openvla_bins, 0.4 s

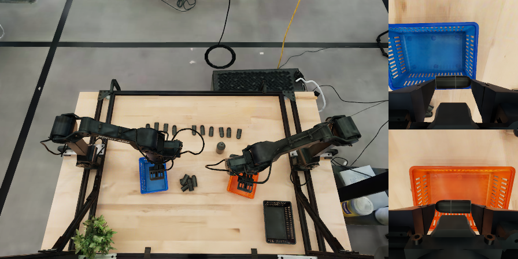R 212 178 963, 0 41 91, -30 87 -39, 51. L -151 133 972, -1 40 91, -12 -91 40, 51. Camera 1031, 0 -41 -91

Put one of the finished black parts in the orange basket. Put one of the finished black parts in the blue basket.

127 141 143 129 129 130 34 118 154 138 129 126 124 34
